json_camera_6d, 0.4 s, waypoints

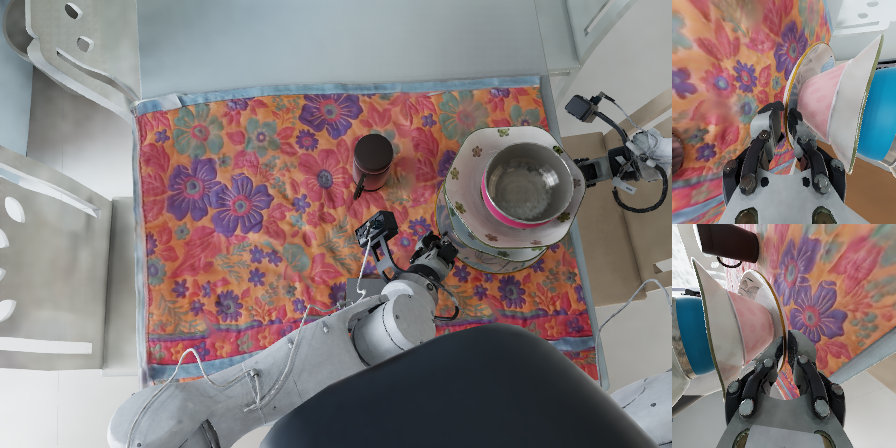R 353 -69 992, -79 20 57, 56 -12 82, 5. L 180 29 968, 43 -49 76, 57 -51 -65, 5. Camera 1035, 0 -24 -97
{"right": {"position": [0.353, -0.069, 0.992], "rotation": [-0.237, -0.971, 0.016, 0.559, -0.123, 0.820], "gripper": 0.005}, "left": {"position": [0.180, 0.029, 0.968], "rotation": [-0.703, -0.708, -0.060, 0.569, -0.510, -0.645], "gripper": 0.005}}

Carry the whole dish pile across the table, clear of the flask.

{"right": {"position": [0.283, -0.096, 0.893], "rotation": [-0.251, -0.968, 0.017, 0.553, -0.129, 0.823], "gripper": 0.000}, "left": {"position": [0.113, 0.007, 0.871], "rotation": [-0.711, -0.701, -0.060, 0.562, -0.515, -0.647], "gripper": 0.000}}
